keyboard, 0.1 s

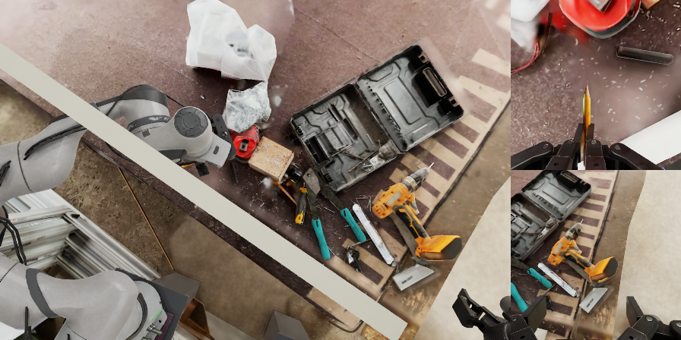R 453 869 -116, 17 88 45, 93 1 -37, 88. L -167 1200 233, -9 100 -4, 38 -1 -93, 7. Camera 1257, 0 99 17, 100 0 0

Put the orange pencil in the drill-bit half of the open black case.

L> d2 r5 w4 i1 e3 l1 x6
